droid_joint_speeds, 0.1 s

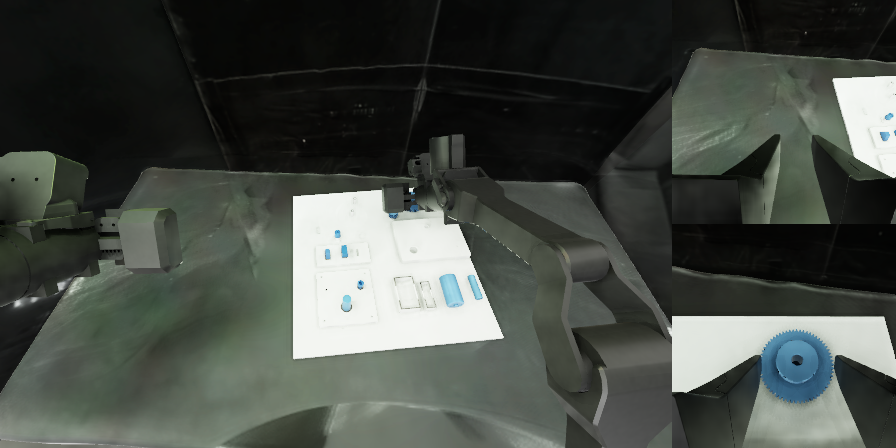R joints 7 135 105 -17 0 0, 608 -177 49, 68 8 -73, 11 -99 0, 49. L joints 1 70 73 -45 1 -1, 352 253 267, 75 0 -66, 2 -100 2, 21. Camera 153 -3 551, 59 2 -81, 2 -100 -1

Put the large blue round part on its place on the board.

[-0.01, 0.09, 0.10, -0.02, -0.01, -0.01, 0.44, 0.00, 0.00, 0.00, 0.00, 0.00, 0.00, 0.75]
